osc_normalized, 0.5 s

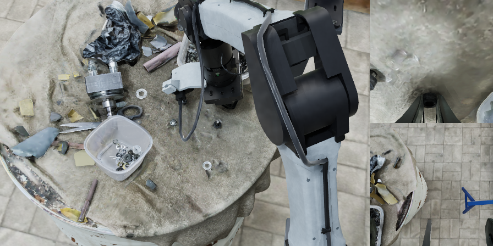R 278 -354 322, 49 0 -87, -1 -100 -1, 98. L 168 -2 14, -25 5 -97, 17 -98 -9, 14. Camera 177 428 792, 8 -43 -90, -98 -18 0

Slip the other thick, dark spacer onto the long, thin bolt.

[0.000, 0.000, 0.000, 0.000, 0.000, 0.000, -1.00, 0.045, 0.010, 0.486, -0.056, -0.015, -0.050, 0.82]
